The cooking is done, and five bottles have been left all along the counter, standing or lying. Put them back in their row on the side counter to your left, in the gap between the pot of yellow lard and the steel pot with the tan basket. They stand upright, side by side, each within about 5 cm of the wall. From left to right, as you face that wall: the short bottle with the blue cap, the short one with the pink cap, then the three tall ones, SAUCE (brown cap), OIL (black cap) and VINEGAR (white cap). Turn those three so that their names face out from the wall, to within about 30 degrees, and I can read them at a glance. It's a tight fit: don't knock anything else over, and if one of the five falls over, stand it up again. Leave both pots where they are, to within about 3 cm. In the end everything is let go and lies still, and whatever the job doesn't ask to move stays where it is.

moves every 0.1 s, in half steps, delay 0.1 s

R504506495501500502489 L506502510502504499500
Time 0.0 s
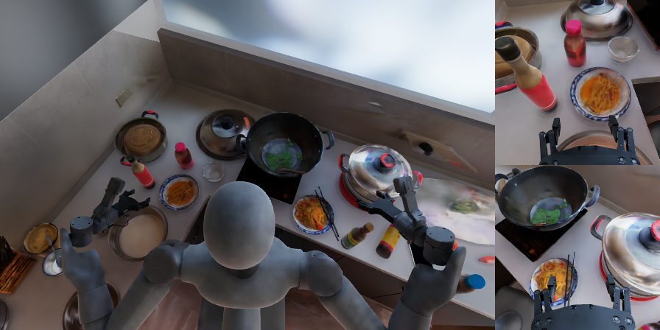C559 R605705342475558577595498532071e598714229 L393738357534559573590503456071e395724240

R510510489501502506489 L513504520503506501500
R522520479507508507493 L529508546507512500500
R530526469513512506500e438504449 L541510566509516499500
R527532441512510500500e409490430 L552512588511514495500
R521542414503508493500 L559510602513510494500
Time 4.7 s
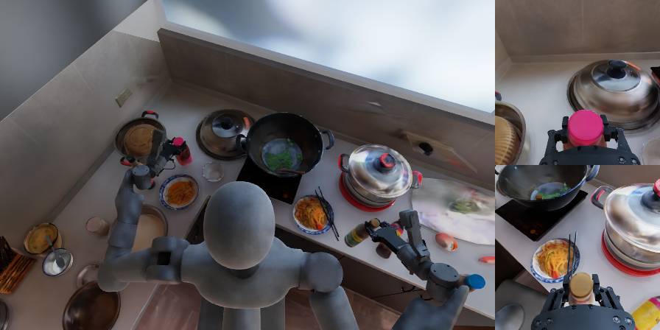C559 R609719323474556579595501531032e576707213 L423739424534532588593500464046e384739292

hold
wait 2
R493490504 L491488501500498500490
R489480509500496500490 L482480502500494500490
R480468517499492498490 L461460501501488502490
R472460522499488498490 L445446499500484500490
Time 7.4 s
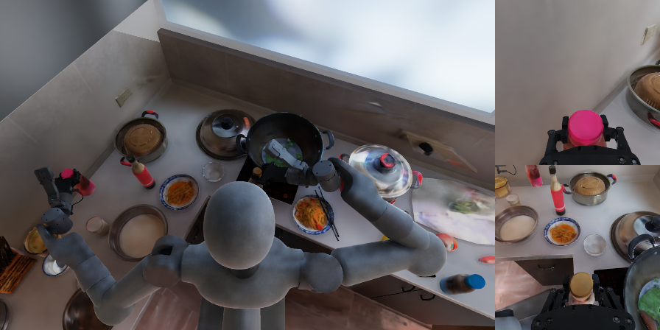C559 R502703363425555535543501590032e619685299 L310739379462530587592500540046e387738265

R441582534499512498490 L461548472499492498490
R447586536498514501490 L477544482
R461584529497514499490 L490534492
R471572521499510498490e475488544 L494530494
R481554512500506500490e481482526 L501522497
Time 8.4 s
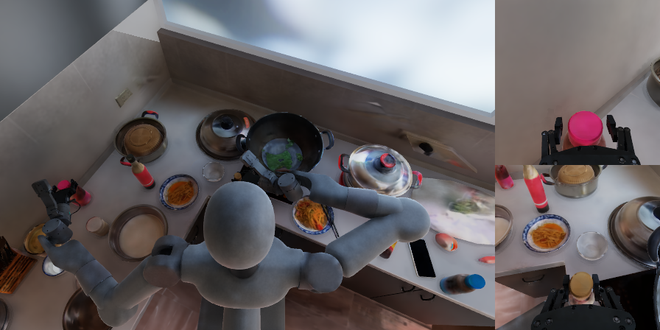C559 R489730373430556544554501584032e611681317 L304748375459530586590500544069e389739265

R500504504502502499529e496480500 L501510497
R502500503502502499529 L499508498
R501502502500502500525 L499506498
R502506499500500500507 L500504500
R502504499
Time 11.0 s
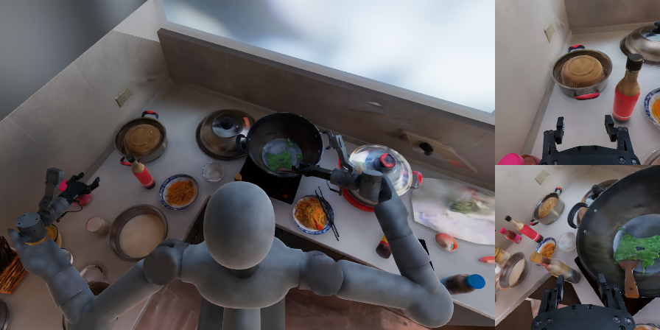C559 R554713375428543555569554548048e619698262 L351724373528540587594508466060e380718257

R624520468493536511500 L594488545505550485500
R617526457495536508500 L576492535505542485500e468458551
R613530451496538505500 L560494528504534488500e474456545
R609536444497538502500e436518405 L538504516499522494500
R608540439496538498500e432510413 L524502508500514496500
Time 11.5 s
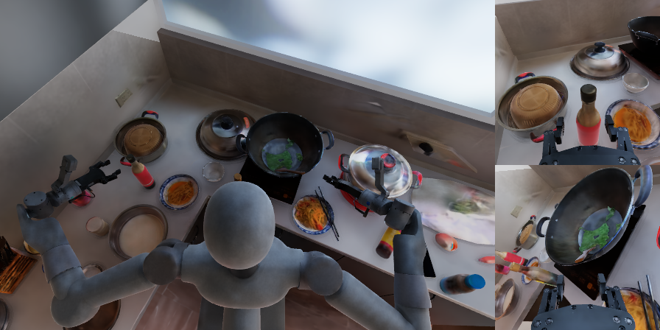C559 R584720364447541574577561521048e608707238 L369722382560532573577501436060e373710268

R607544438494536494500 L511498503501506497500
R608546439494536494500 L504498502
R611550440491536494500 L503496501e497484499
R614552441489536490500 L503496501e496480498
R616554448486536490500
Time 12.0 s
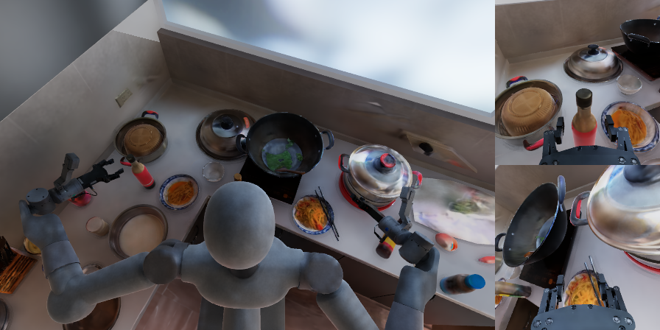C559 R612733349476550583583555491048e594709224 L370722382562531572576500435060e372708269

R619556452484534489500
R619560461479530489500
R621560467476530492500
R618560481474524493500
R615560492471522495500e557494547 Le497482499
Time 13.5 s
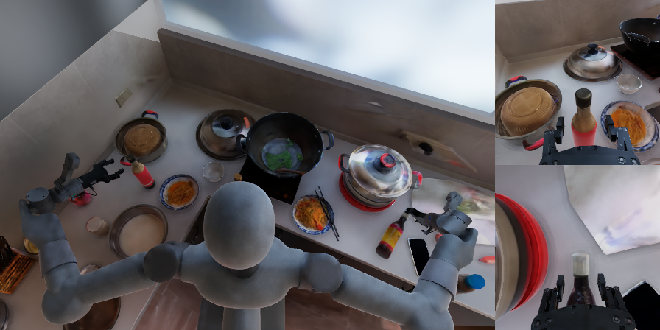C559 R679765346513589543572521434048e619698256 L370722382562531572575500434060e372704269

hold
hold
hold
L510504508
L518508517
L538518535
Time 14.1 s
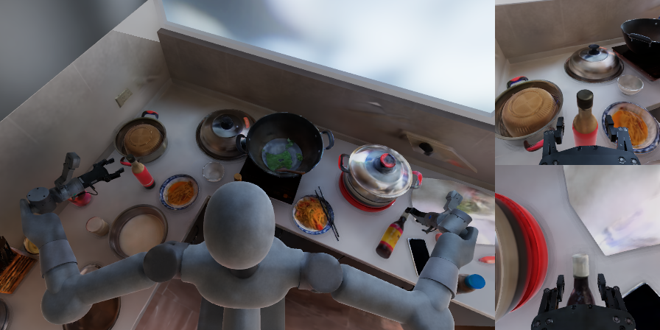C559 R679765346513589543572521434048e619697257 L372722384562531572576500435060e371704270

L550524549
L549522545
L538518535
L525510522
L517506513
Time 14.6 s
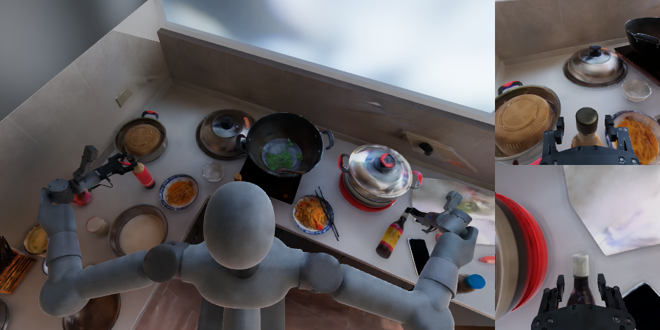C559 R679765346513589543572521434048e619697257 L381727394562531572576500435060e370702274

L509504506502502499460
L506502501500502500460
L500502500499500498460
L500500500500500500471
L502500499500500500471
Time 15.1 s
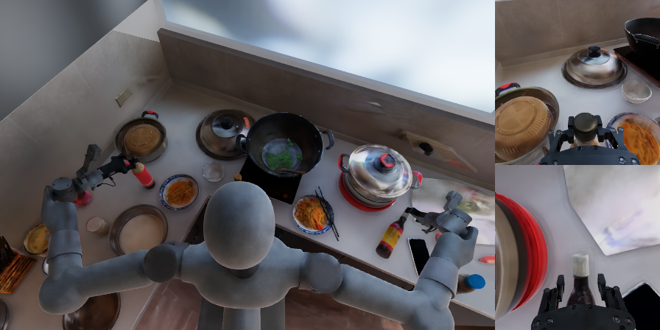C559 R679765346513589543572521434048e619697257 L382727395563531572575500434030e370702275

L502500499500500500471
L500496500
L500490500
L500478500
L500468500
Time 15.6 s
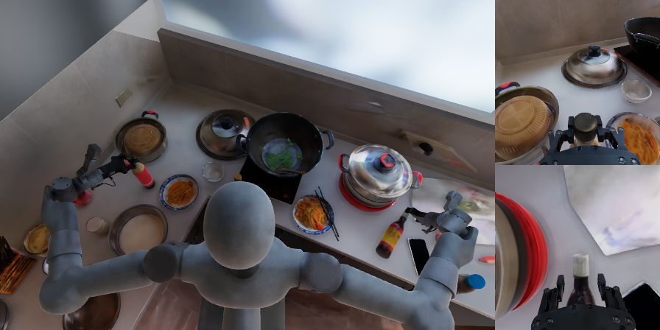C559 R679765346513589543572521434048e619697257 L382727395562533571576499435030e370702275

L503448501
L504436502
L504446502
L502460503
L504474502
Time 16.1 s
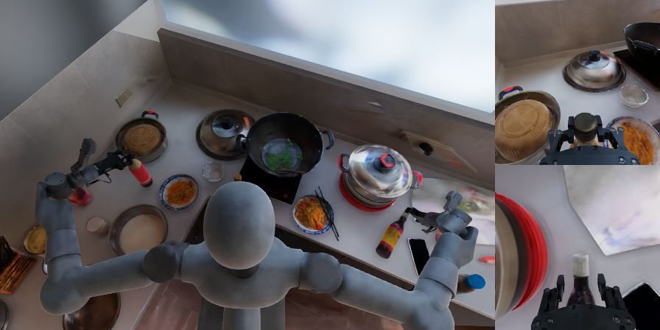C559 R679765346513589543572521434048e619697257 L381719394562533571576499435030e370702275

L504480502
L504486502
L504486502
L504486502
L503488501
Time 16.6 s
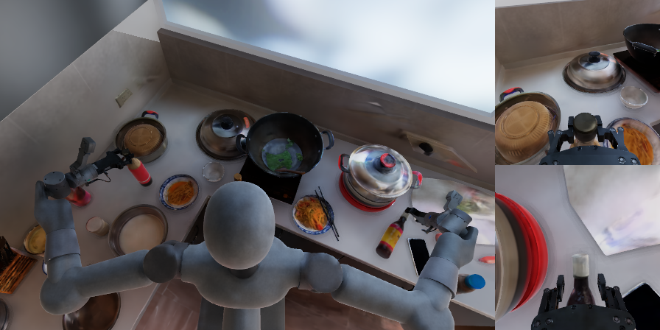C559 R679765346513589543572521434048e619697257 L382717395562532572576499435030e370702275

L503492501
L501496502
hold
hold
hold
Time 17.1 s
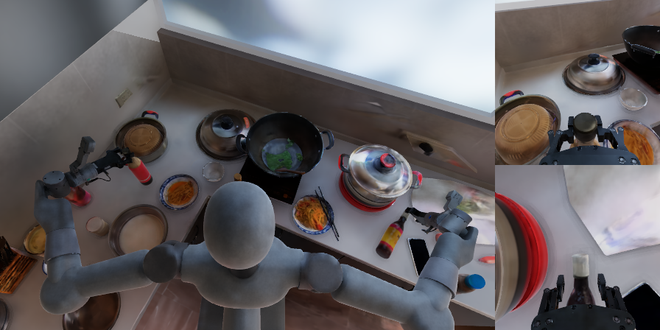C559 R679765346513590543572521434048e619697257 L382717395562531572575500434030e370703274

hold
L499496498500496500490
L497492499500492500490
L495482496500482500490
L491476494500474500490
L489466490501466502490
L489462490501460502490
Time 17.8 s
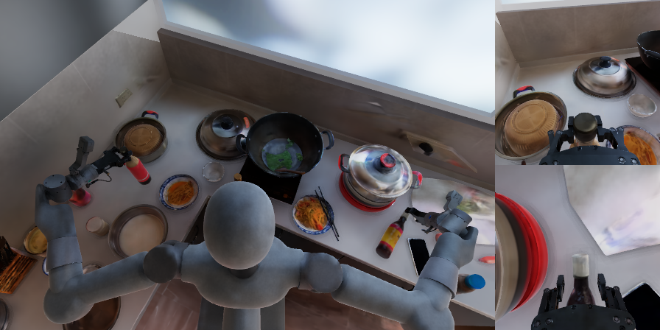C559 R679765346513590543572521434048e619697257 L380712394547532582587499451030e373707267

L490460487503460501490
L490462487501462502490
L485464491501464502490
L483464492504466502490
L480466491501468502490
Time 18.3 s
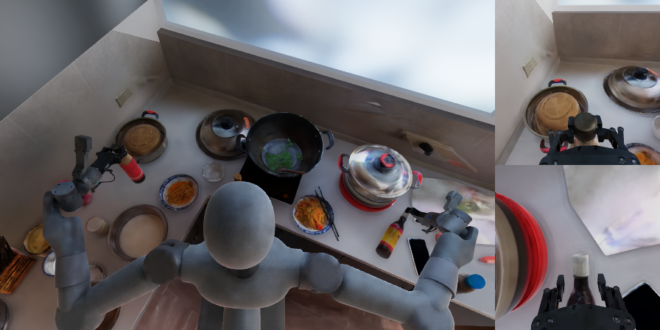C559 R679765346513590543572521434048e619697257 L375703392515531594599499485030e377713260

L479466492501470502490
L471462495502470503490
L465464496502470503490
L456472497502468503490
L450480496502468503490
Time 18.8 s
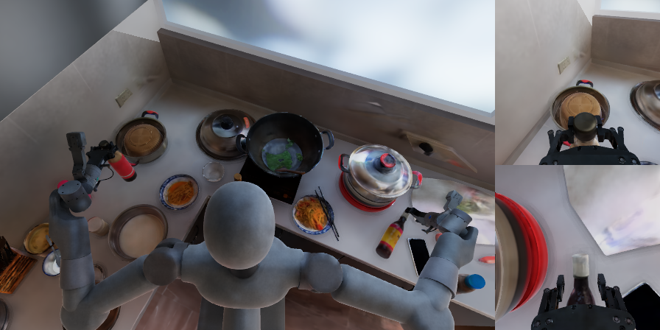C559 R679765346513590543572521434048e619697257 L366696391487531594599499514030e377716261

L450502496499466503490e497488499
L452522495499464503490e499486494
L459542490499464503490
L462554488498462501490
L465566486497462502490
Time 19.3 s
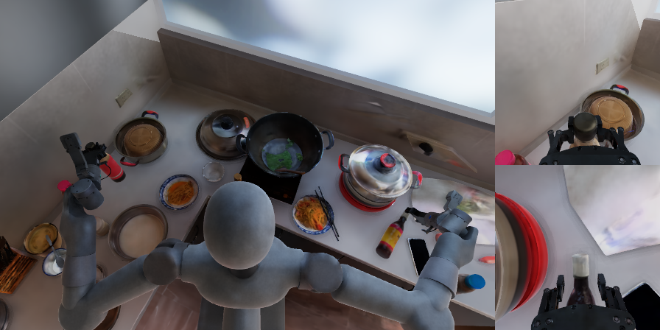C559 R679765346513590543572521434048e619697257 L353701388456531585589498546030e376714262

L469568489497462502490
L473574486497462502490
L475576487497462502490
L482566490498470504490
L487554494498478504490
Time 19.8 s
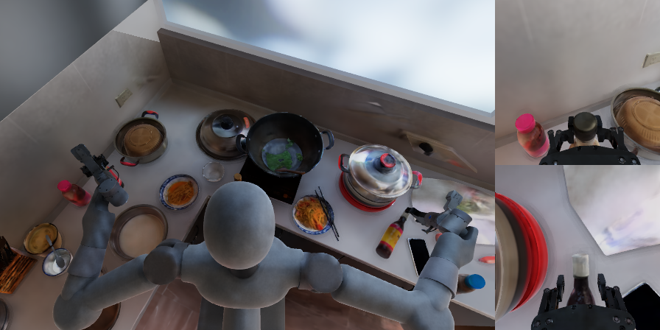C559 R679765346513590543572521434048e619697257 L345719384430532565568498574030e374712265

L491540496498486504490
L493530497498494504490
L496520498
L496518498
L497512499
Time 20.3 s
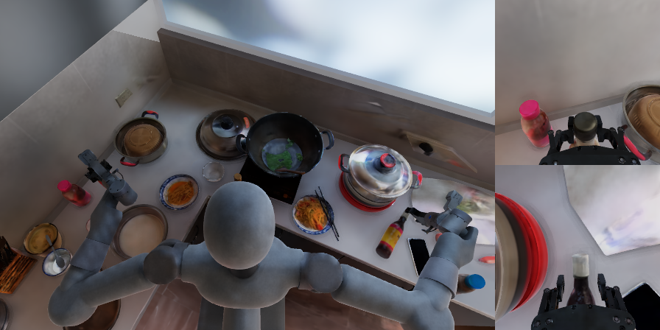C559 R679765346513590543572521434048e619697257 L344727384426532559562499578030e373710268

L497506499
L497502499500498504531
L499502498499498503531
L500504500497500502526
L499508498497500502507
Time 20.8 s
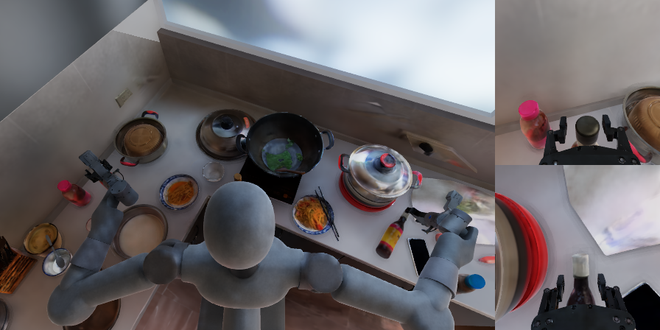C559 R679765346513590543572521434048e619697257 L344727384426531559562498578059e373709268

L498506497
L500508496
L501506497
L499506498
hold
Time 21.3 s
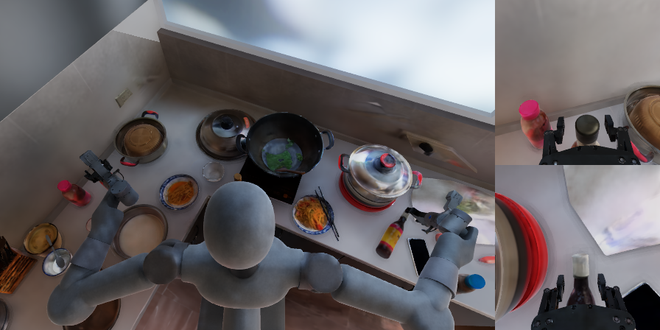C559 R679765346513590543572521434048e619697257 L344727384425531559562499579059e373709268

hold
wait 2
L502488499501502502500
L502476499503506505500
L502448499509512506500
L502430496513516509500
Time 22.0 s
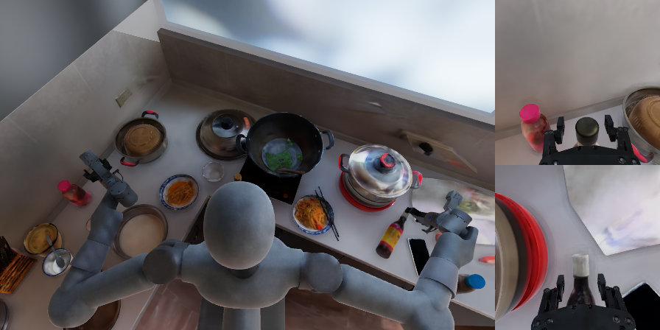C559 R679765346513590543572521434048e619697257 L344723384428528563566500575059e375711265

L501414494516520511500
L502412492518526510500
L497418488517526508500
L495428484516524507500
L495440484515526505500
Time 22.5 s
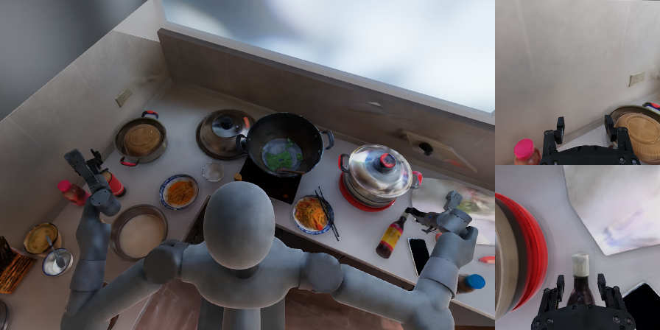C559 R679765346513590543572521434048e619697257 L346702383444511582582496557059e381716253

L490452485512526504500
L488464484510524501500
L490470485509526499500
L489478483507526500500
L488486484504526500500
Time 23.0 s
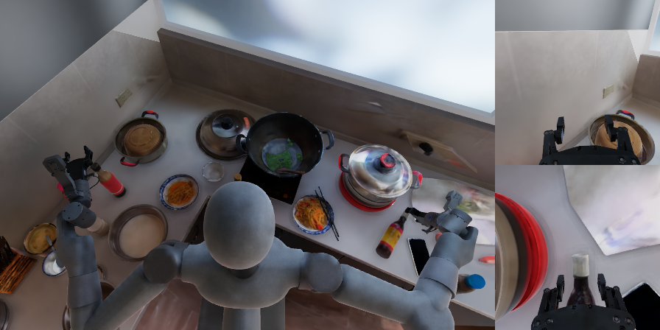C559 R679765346513590543572521434048e619697257 L346693380467503594594493533059e386718247

L489496486502528499500
L487504487499528498500
L488516489499528498500
L490522492497530499500
L492534495493532500500
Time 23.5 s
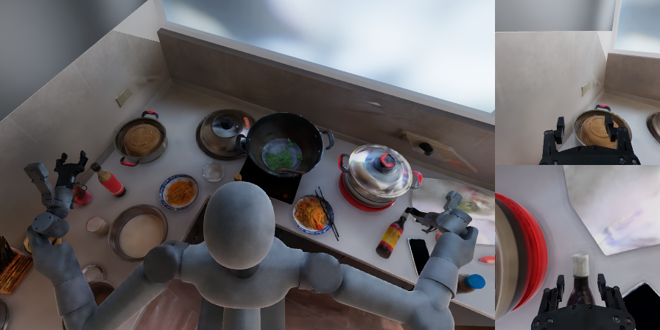C559 R679765346513590543572521434048e619697257 L344695377495503600600492505059e385715247

L493542497489532502500
L494554501486534504500
L495562503484534505500
L498576508481534507500
L500584512480536510500
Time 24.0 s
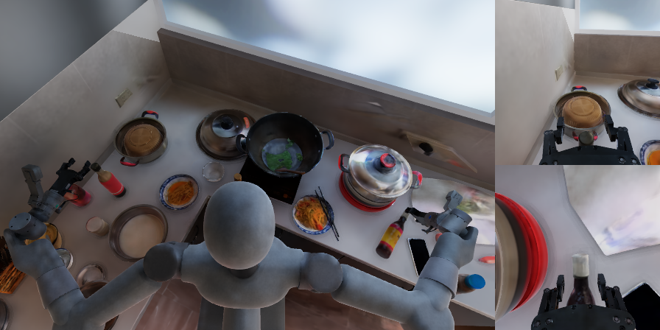C559 R679765346513590543572521434048e619697257 L344710377527516595596495474059e378708255

L502578515481532512500
L502572515484524512500
L503550512489516509500e484494543
L501532509493510507500
L501508506
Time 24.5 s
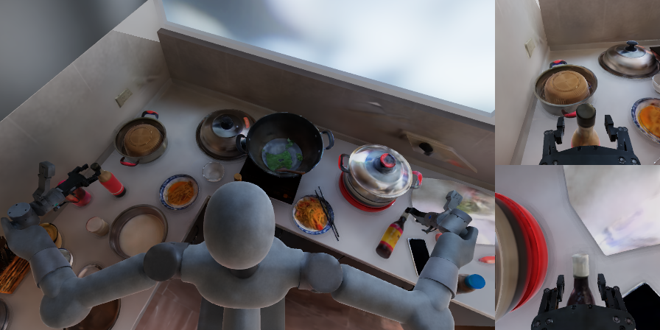C559 R679765346513590543572521434048e619697257 L345726380543531585589500455059e372703267

hold
hold
hold
L506500506
L511502510
L512504516
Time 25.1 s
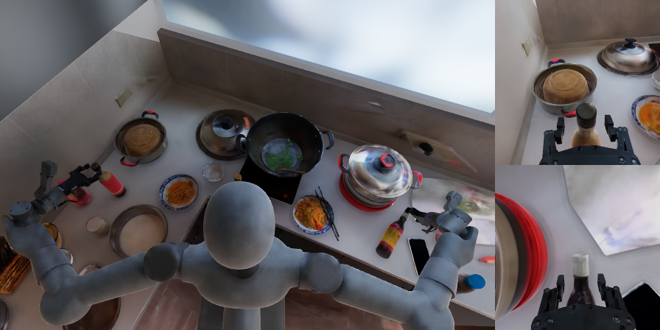C559 R679765346513590543572521434048e619697257 L346726381543532584589500454059e372703269

L513504520
L512504519
L507502512
L503500505502500499460
L502498503502500499460
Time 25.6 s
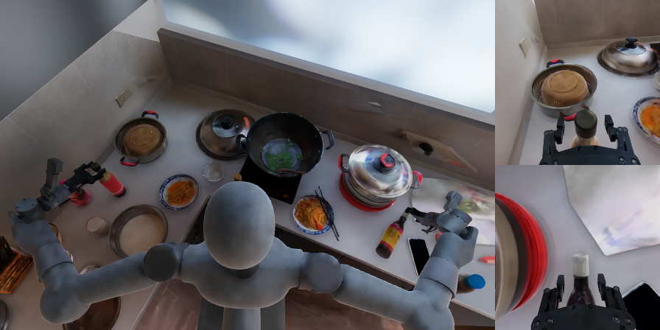C559 R679765346513590543572521434048e619697257 L348728384543531584589500454047e371703270

L501498502500500500460
L501498502500500500471
L501498502500500500471
L501498502500500500471
L501494502
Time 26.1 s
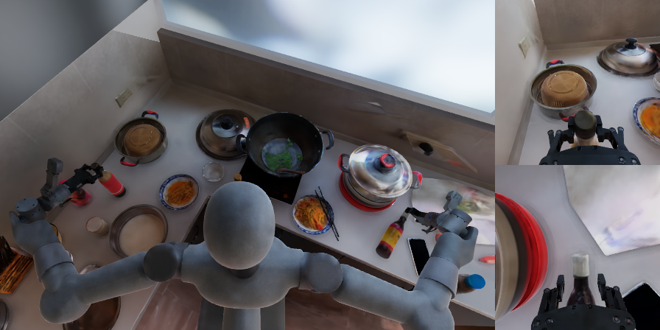C559 R679765346513590543572521434048e619697257 L348728384544531584589500454029e371703270

L501488502
L500476500
L501466502
L502450503
L501442502
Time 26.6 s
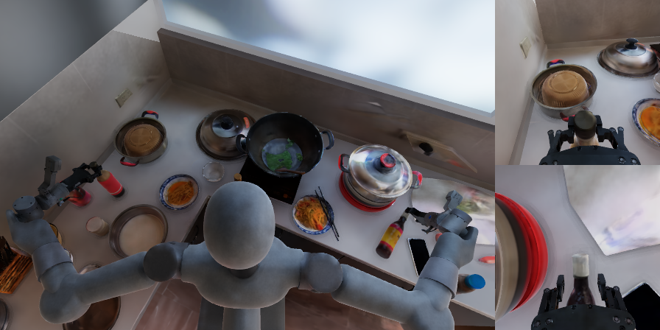C559 R679765346513590543572521434048e619697257 L348724384543533584589499455029e371703270

L502450503
L504462502
L504476502
L504484502
L504490502
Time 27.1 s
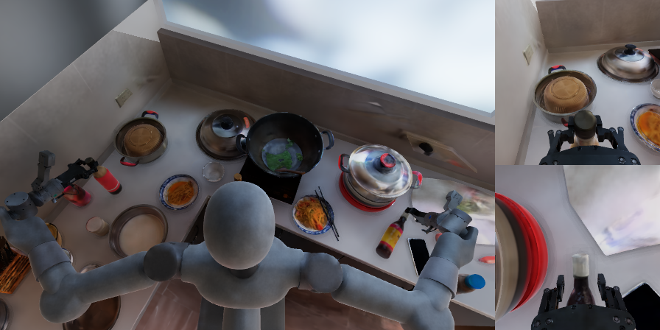C559 R679765346513590543572521434048e619697257 L348718384543532584589499455029e371702270

L503490501
L501490502
L501490502
L501492502
L503492501
L500496500
L500498500
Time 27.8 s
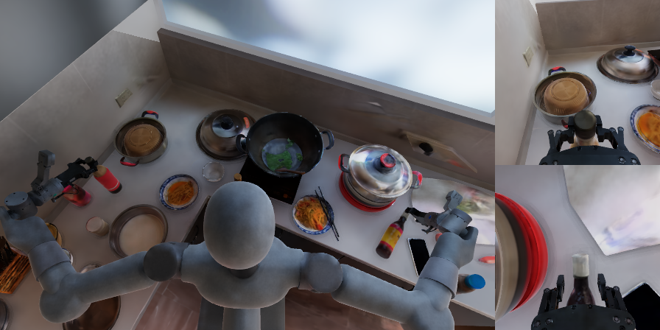C559 R679765346513590543572521434048e619697257 L348716384543532584589500454029e371703269

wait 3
L498498501500496500490
L498498504500490500490
L496494505500482500490
L495494503500478500490
L494488506503470501490
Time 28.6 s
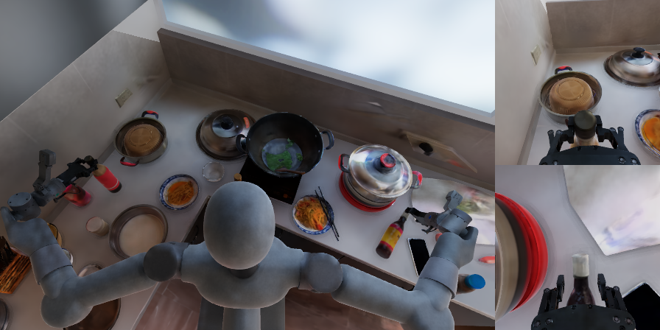C559 R679765346513590543572521434048e619697257 L347716386534532589594499465030e373704265

L492486510503464501490
L494484509501464502490
L492484510500466500490
L490482511501466502490
L490480514501466502490
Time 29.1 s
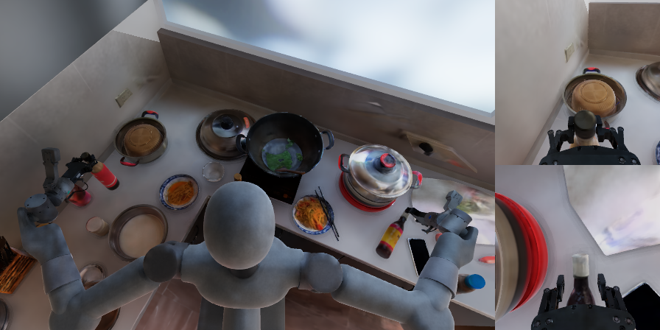C559 R679765346513590543572521434048e619697257 L343713389502532595600499498030e376709258

L489480516501468502490
L488480519501470502490
L483484525499470503490
L481484531499472503490
L475498546499472503490
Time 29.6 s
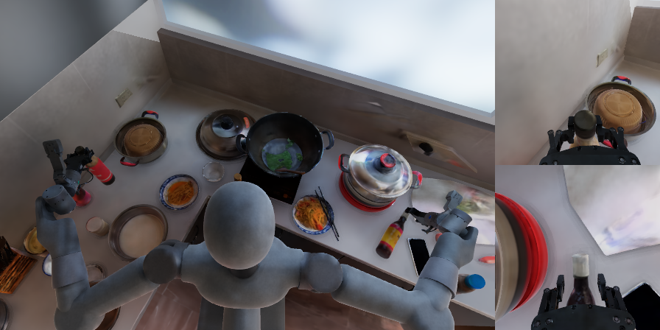C559 R679765346513590543572521434048e619697257 L338709394474532591596499528030e376712262

L465512557500472504490
L466520547500470504490e481490552
L471522532499468503490e485490547
L477518524501466502490
L479512520499464503490
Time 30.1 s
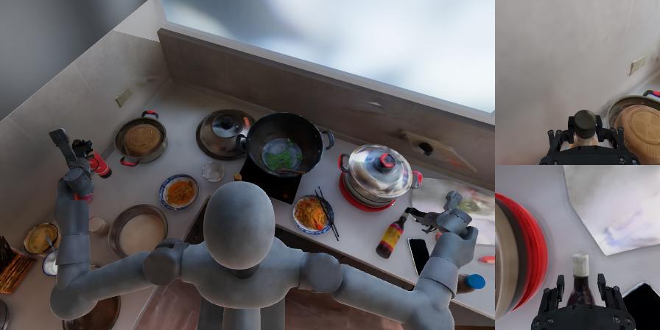C559 R679765346513590543572521434048e619697257 L329714404448532579583498555030e371707275

L482512516498462504490
L481510514499460506490
L480512513499458506490
L477512512499454506490
L477516512496454505490
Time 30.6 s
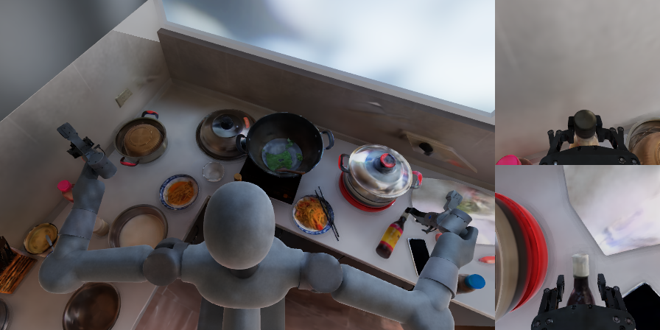C559 R679765346513590543572521434048e619697257 L322719406421532553555497584030e370695292

L479514511496454505490
L482514509497462507490
L484514508495470508490
L485518502496478505490
L489514502497486507490
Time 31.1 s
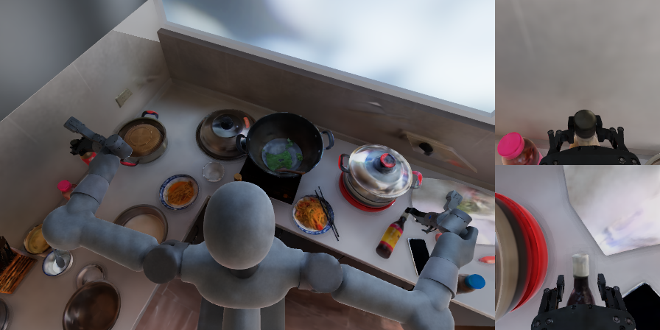C559 R679765346513590543572521434048e619697257 L319724408409533524525499597030e375683314

L493514500499492506490
L494516499498496504490
L494512499
L496504498
L497500499499500503531
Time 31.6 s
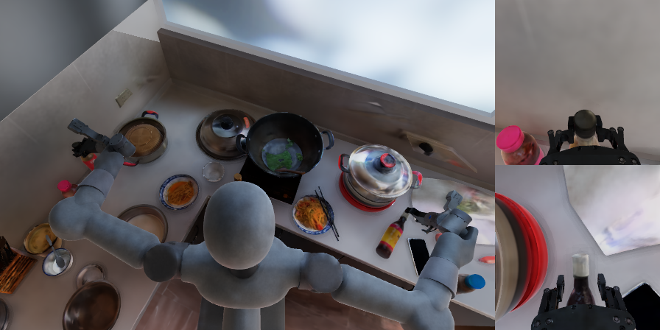C559 R679765346513590543572521434048e619697257 L318728408408532520521499598030e377683319

L497498499499500503531
L496500498498500504526
L495504496497500502507
L495504496
L498504497
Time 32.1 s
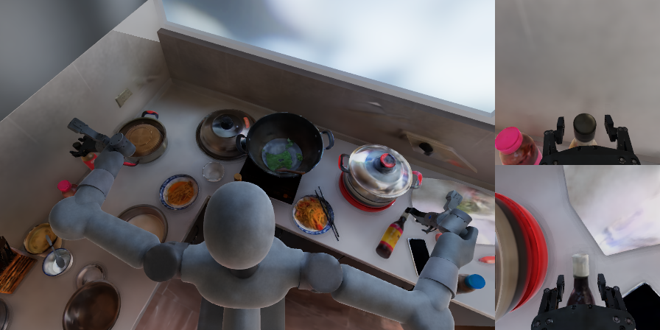C559 R679765346513590543572521434048e619697257 L318727409407532521521499598059e377683319

L498504497
L498502497
hold
hold
hold
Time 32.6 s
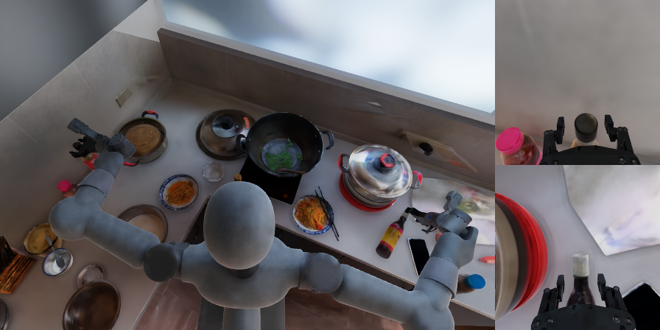C559 R679765346513590543572521434048e619697258 L318727408407531520521500598059e377683319

hold
R502508503 L509494499
R504516507 L518488496
R507536515 L524486497
R508552521 L522486498
R507554522 L533486500503506501500
R507550519e507502533 L545484505504510500500
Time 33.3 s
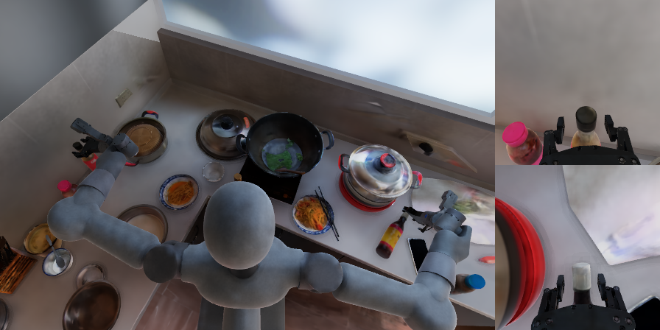C559 R680774350513589543572521434048e620696262 L323725407407531522523500597059e376682317

R506538513e504504526 L563504515508524495500
R505524516 L576520528513536494500
R502514511 L580542530513544490500
R502510503 L582550536513548487500
R503506501500502500460 L578552531513548487500
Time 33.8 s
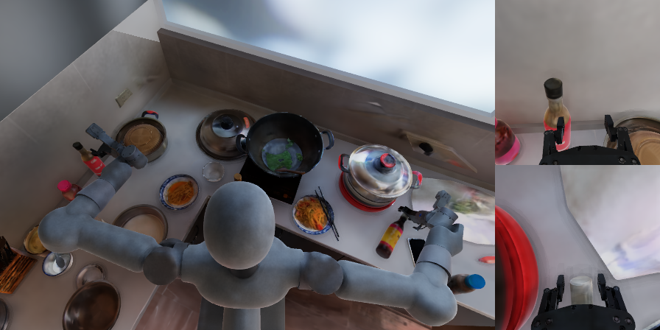C559 R681781353513590543573521434048e622696268 L343731415422533554553488584059e373683308

R500504500500500500460 L578548527511548488500
R502502499500500500465 L580544518509546487500
R502502499500500500471 L583536516507546489500
R501502497500500500471 L589524510507548489500
R501502497500500500471 L592514504505548490500
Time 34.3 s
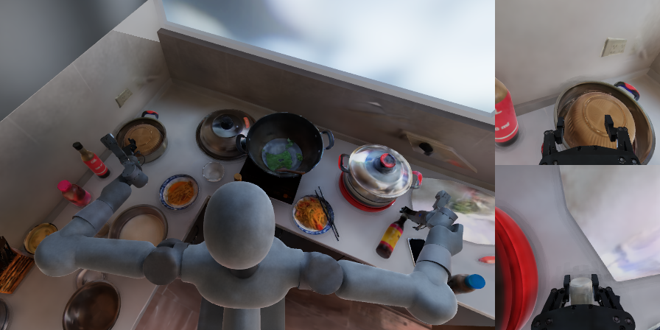C559 R681781353513589543572521434030e622695268 L365741421458533585583475550059e369693295

R499494498 L599498497506548491500
R499488498502500499490 L605484494507548493500
R497474499505498497490 L608472484508544495500
R495460503508496495490 L611460478508542497500
R490436504512494493490 L614454471506544499500
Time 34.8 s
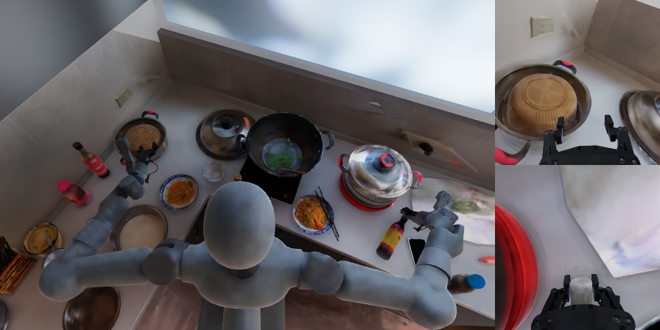C559 R681778352514589544574520436030e620697263 L394738418500530595595470510059e369703282

R488418503513494490490 L611450466507542500500
R482404502514492489490 L607450459506540501500
R478396499515488490490 L609450455504542502500
R475394494516486488490 L607452452505542504500
R472396489515486486490 L607456449506542506500
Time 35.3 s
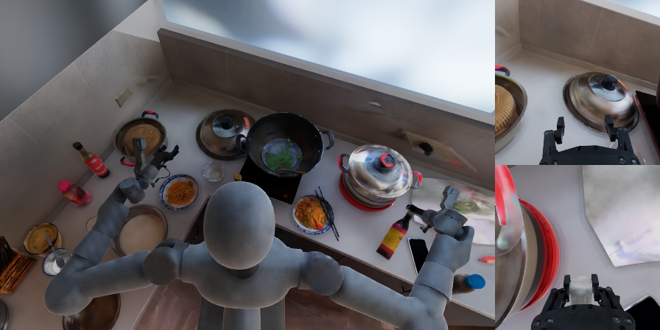C559 R676756350518582554582518445030e615702250 L424726407537527589591472471059e371707275

R464402480517486485490 L604462444504544510500
R461406475517486482490e463498433 L602464441502544511500
R456420464519486481490e450498423 L601470439503544512500
R455430455522486479490 L602474436504546514500
R458440448525490480490 L595482433503548517500
